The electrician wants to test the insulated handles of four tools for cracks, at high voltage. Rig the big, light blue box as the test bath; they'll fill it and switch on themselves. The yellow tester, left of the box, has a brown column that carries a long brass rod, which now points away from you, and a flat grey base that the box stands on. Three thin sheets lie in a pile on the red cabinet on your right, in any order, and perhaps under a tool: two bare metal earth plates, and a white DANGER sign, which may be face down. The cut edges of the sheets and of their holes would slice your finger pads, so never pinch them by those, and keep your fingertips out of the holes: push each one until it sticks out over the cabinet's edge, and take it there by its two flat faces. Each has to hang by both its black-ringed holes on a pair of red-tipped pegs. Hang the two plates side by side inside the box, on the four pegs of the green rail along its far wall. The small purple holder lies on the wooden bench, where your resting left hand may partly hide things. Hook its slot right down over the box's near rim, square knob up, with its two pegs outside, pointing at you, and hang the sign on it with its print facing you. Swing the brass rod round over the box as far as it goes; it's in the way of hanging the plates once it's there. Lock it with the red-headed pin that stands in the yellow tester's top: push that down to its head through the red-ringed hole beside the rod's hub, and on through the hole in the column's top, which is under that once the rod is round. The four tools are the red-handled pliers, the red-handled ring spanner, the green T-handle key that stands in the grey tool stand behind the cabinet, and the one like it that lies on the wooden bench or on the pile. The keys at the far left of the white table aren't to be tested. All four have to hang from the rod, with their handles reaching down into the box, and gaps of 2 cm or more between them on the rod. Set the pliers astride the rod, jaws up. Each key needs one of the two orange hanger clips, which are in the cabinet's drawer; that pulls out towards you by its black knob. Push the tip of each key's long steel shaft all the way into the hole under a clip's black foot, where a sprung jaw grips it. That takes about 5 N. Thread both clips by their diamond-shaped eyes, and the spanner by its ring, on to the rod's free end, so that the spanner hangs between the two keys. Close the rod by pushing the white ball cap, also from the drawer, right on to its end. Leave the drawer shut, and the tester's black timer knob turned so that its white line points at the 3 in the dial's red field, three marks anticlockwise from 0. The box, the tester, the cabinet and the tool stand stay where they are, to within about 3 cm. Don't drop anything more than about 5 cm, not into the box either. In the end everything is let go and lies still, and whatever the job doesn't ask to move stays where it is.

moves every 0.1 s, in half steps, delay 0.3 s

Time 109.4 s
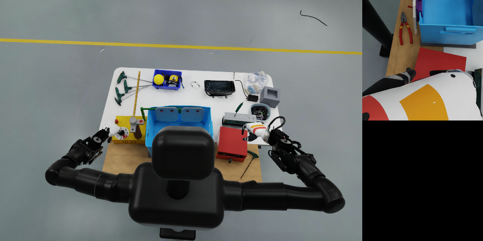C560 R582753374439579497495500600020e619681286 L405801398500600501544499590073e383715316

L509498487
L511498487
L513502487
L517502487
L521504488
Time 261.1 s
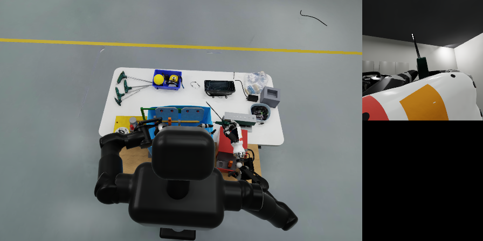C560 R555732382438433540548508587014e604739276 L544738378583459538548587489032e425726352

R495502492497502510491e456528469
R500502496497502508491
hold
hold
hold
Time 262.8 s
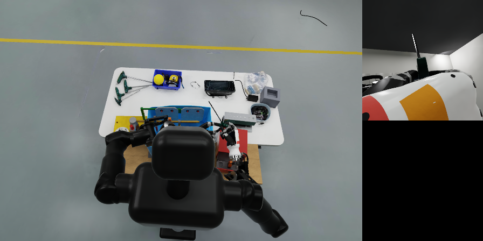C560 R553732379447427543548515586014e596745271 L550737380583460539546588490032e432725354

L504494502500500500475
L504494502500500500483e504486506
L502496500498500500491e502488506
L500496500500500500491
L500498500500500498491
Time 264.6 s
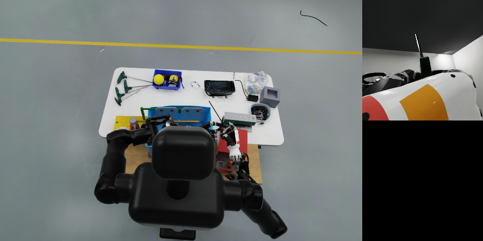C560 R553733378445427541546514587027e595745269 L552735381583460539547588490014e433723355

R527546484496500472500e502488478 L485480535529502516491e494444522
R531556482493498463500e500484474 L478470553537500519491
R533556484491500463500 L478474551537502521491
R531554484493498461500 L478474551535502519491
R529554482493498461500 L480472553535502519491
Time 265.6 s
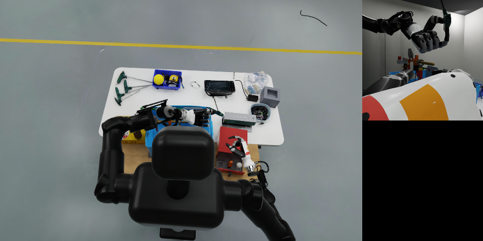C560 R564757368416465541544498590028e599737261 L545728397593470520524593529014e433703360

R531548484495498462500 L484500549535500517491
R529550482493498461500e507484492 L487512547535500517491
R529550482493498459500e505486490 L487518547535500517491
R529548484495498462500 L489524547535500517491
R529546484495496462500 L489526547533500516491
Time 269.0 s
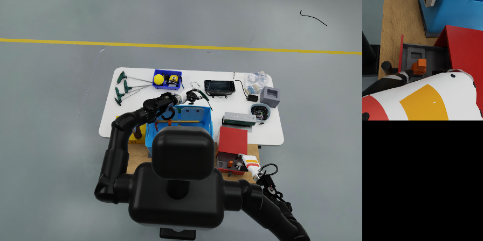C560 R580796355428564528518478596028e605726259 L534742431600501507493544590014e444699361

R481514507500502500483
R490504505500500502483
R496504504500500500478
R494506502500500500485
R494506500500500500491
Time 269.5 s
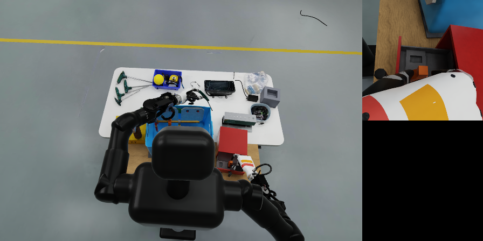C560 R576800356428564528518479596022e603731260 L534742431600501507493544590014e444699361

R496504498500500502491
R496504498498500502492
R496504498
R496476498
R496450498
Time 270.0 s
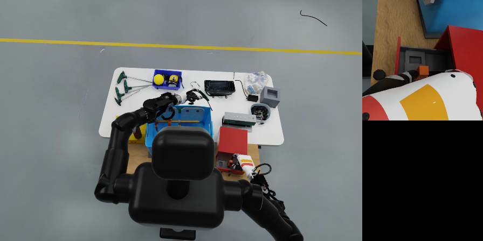C560 R575801357428563529519478596013e603731260 L534742431600501507493544590014e444699361

R500432500
R500432498
R500460498
R500488498
hold
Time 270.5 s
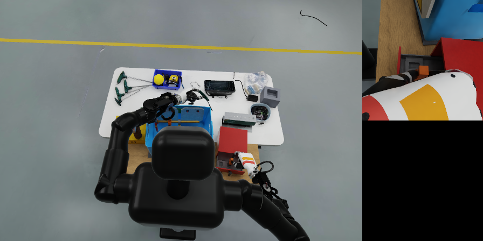C560 R575791357428563528519479596013e606726259 L534742431600501507493544590014e444699361

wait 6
R487472507508492497492
R475446514517484493492
R473440516521482491492
R475442516519484491492
R473438516519482491492
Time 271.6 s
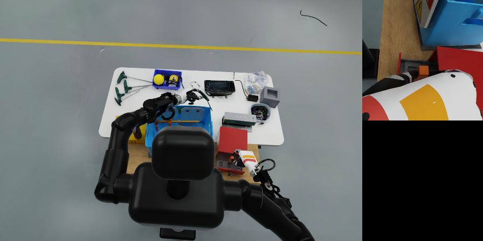C560 R573784358428564528515475596013e607721258 L534742431600501507493544590014e444699361

R473440514519482493492
R475442514519482493492
R473438516521482491492
R475440516521484491492
R475440516521482491492
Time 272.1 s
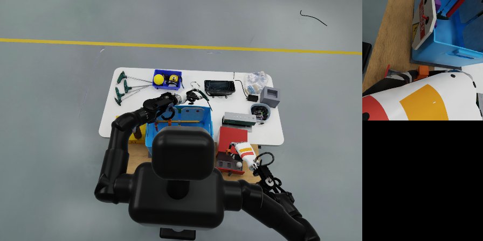C560 R566768362428564527498459591013e610717260 L534742431600501507493544590014e444699361

R473436516521480491492
R477440514519484493492
R477440514521484493492
R473436516523480492492
R477444514519482491492
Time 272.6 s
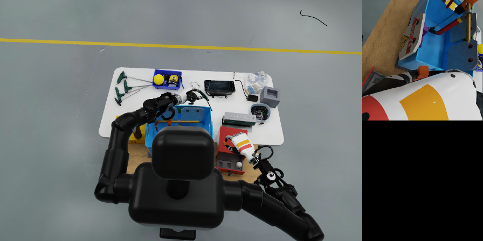C560 R559753365428564526480445581013e613715263 L534742431600501507493544590014e444699361

R477442514519484491492
R475436514521482491492
R477444512521482493492
R479446512521482491492
R477438514523482492492
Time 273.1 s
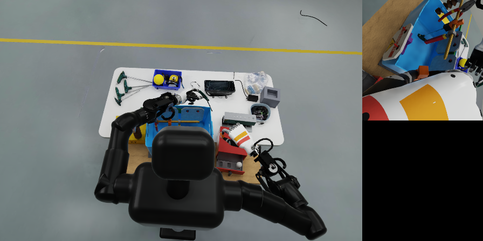C560 R553738369428565526464434566013e616712269 L534742431600501507493544590014e444699361

R481444513519484493492
R481446511519484493492
R481446511519484491492
R481448511519484491492
R489470509512492495492
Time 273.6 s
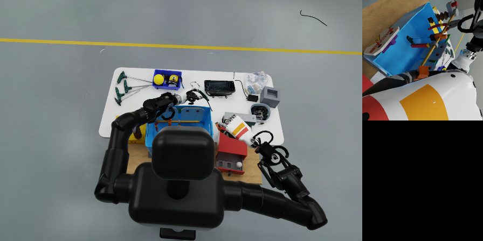C560 R547724371428565526451427547013e618711276 L534742431600501507493544590013e444699361

R493474508508494497492
R492474505508492497492
R491474507510492497492
R494478506508494499492e505482518
R496482506506496498492e505478514
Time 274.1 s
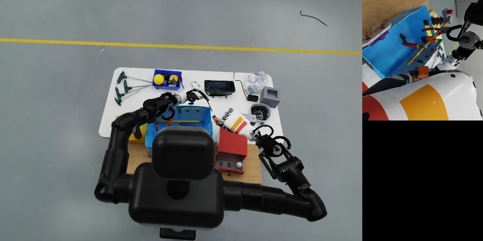C560 R543714373429565525443425533013e620710283 L534742431600501507493544590013e444699361

R496486504506496496492
R496486504506496498492
R496486504504496498492
R496486504504496498492
R498488504
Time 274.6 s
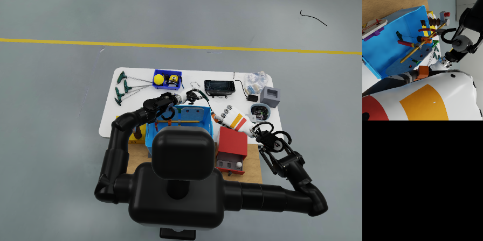C560 R542710374429565526439424525013e620707287 L534742431600501507493544590013e444699361

R500492502e502486504
Re502488500 Le496510500
Le496510500
L498504500
hold
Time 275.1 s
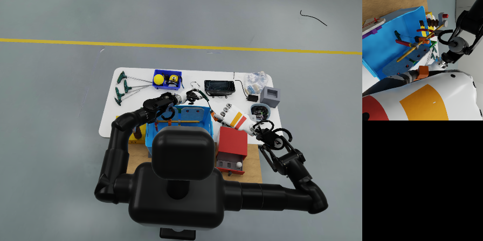C560 R541708374429566525438425522013e621706289 L535741430600501507494543590013e444699361

L500496502
L500496500
hold
hold
hold
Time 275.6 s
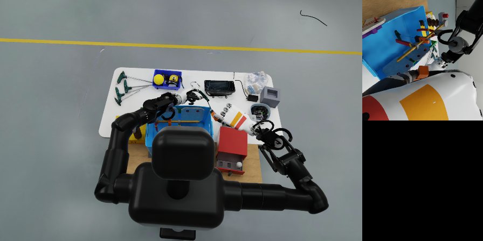C560 R541707374429566525438425522013e621706289 L535742430600501507493544590013e443700361

hold
L498492496502498502491
L499486490
L499478488
L497478490504500500491
L499484490
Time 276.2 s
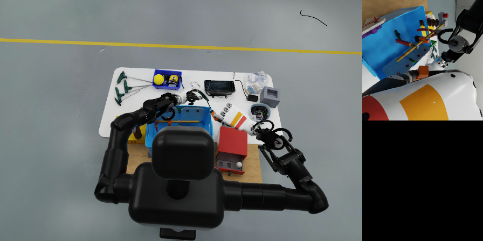C560 R541707374429566525438425522013e621706289 L534741430600502508492543590013e442700361

L501492488
L501496488
L501498488
L503496492
L505494490
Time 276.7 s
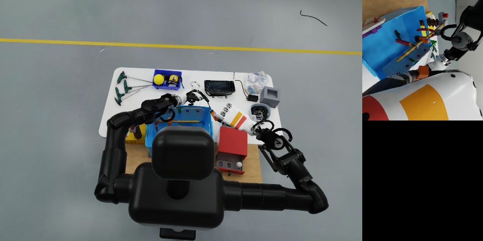C560 R541707374429566525438424522013e621706289 L534739427600502508492542590013e439697361

L505492488
L507488484
L509488483
L511490485
R502502504 L515490485
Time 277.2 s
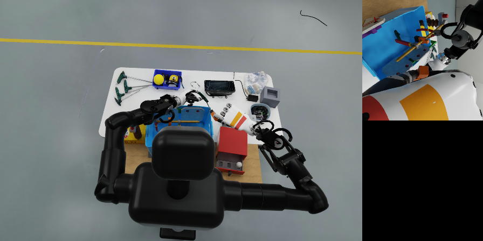C560 R541707374429565525438424522013e621706289 L533738426599503510490541590013e438696361

R502504504 L515492485
R504504504 L515492485
R504504502 L515492485
R504504502 L515494485
R504504504 L515494485
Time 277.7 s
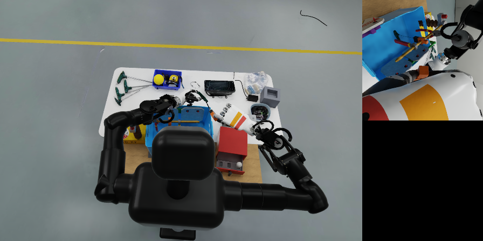C560 R540707374428565525438424521013e621706289 L532738426599503511489541590013e437696361

R504504504 L515492485
R504504504 L515494485
R504504504 L515494485
R504504504 L515494485
R504506504 L515494485
R504506504 L515492485
R504504504 L515498493
R504504504 L514502497
R504504504 L512504501
R504504502 L510502499
L508502501
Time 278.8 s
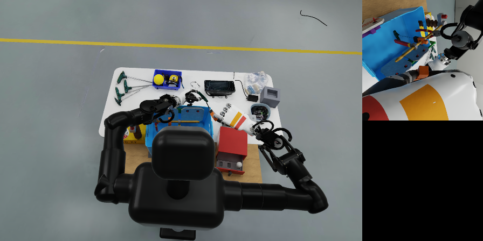C560 R540707374428565525438424521013e621706289 L533738426599503510490541590013e437696361

L506504504
L504506506
L501508508
L502506504
L502504500
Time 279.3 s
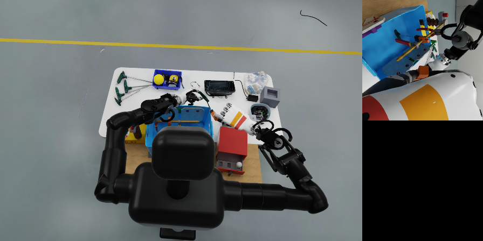C560 R541707374429565526438424522013e621706289 L534738427600502508492542591013e439697361

hold
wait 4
L501494492
L501490484498498500492
L501490484
L501492488
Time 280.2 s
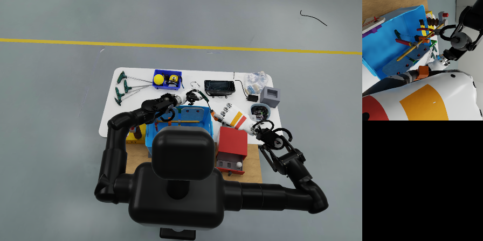C560 R541707374429566526438424522013e621706289 L534739427600502508492542591013e440698361

L503494484
L505494482
L509494485
R504500504 L511490483
R504500504 L511488481
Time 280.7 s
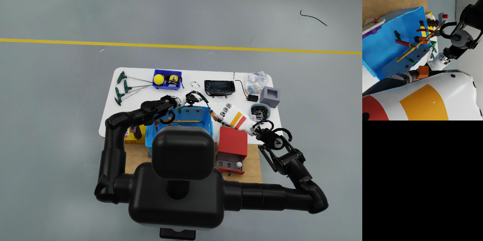C560 R541707374429566525438424522013e621706289 L533739425599503511489542590013e438696361

R504500504 L514484477
R504502504 L516484475500506498492
R504502506 L518486477500508498492
R506504506 L520488479498508498492
R506506506 L520490479498508496492
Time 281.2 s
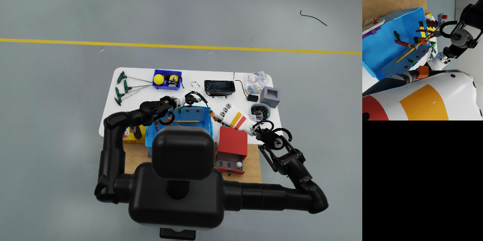C560 R540707373428565525438424521013e621706289 L532739425599504512487542590013e437696361

R506506506 L520488479500508496492
R506506506 L520488479500506496492
R506506506 L520490479498506496492
R506506506 L520490479498508496492
R506506506 L522490480498508496492
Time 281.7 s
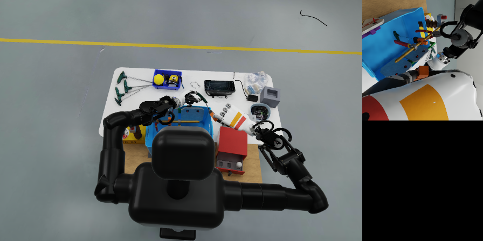C560 R540707373428565525438424520013e621706289 L531738425599504512487542590013e436695361

R507506509 L520490479500508496492
R507506509 L520490479500508496492
R507506509 L520490479498506498492
R507506509 L520490479498506498492
R507504509 L520490479498508496492
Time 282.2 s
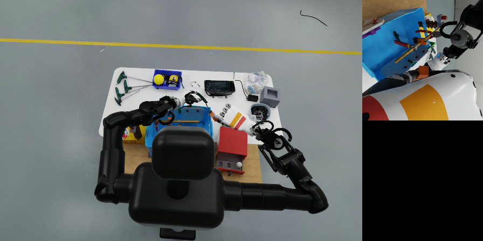C560 R540707373428565525438424520013e621706289 L532738424599504512487541590013e436695361

R506504506 L522490480500508496492
R506506506 L522490480500508496492
R507506509 L520490479498508496492
R507506509 L520490479498506496492
R507506509 L520490479498506496492
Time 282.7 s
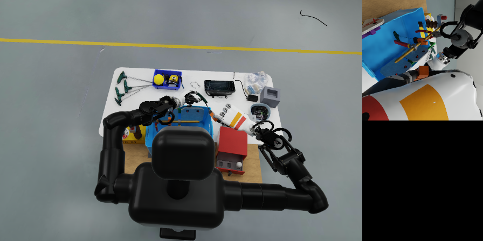C560 R540707373428565525438424520013e621706289 L531738424599504512487541590013e436695361

R507506509 L519496487498508498492
R505506508 L519498491498508496492
R506504506 L516500495500506496492
R506504506 L515500493
R506502506 L512500495
R504502506 L508502499
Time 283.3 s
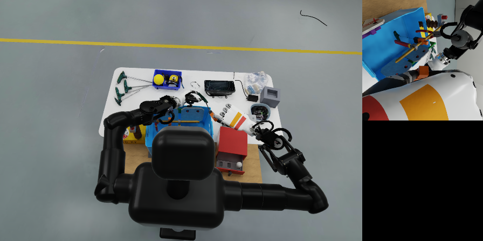C560 R540707373428565525438424521013e621706289 L532738425599503511489542590013e437696361

R504502504 L508504503
L506506502
L504504500
hold
hold
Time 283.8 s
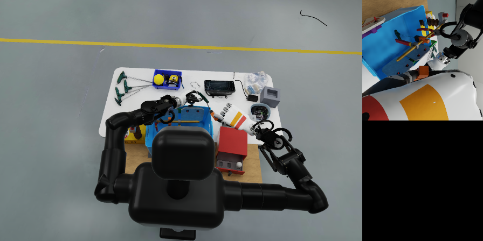C560 R541707374429566526438425522013e621706289 L534739426600502509491542590013e438697361

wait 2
L497498510498498502492
L495494520
L494490522
L494492522498498500492
L497496514
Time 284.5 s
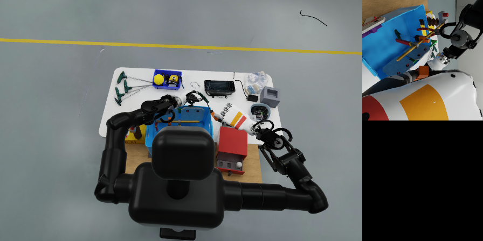C560 R541708374429566526438425522013e621706289 L533740427600503509491543590013e439697361

L502496498
L505496488
L503496486
L499494490
L498494494
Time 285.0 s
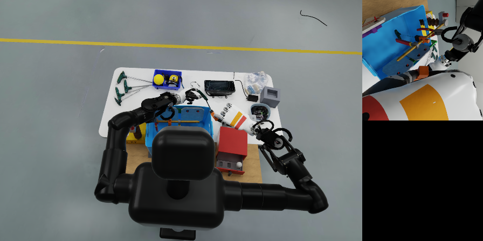C560 R541708374429566526438425522013e621706289 L533739429599503510490544589013e440697361

L498490498
L500488496
L500488494
L501488492
L500490496
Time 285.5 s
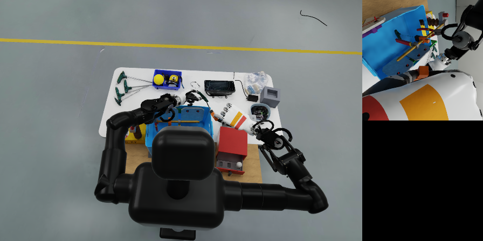C560 R541708374429566526438425522013e621706289 L533739427599503510490543589013e439697361

L502492498
L502492498
L502492498
L502494498
L502494498
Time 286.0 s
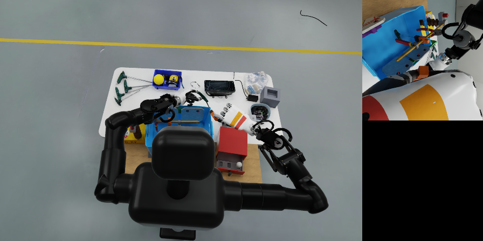C560 R541707374429565526438424522013e621706289 L533738426599503510489543589013e438696361

L502494498
L502496498
L504498496
L504498496
L502498498
L502500498
L502500496
L502500496
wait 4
L503496492
L501490484
L501488480500500502492
L506486476
R504502504 L512486475
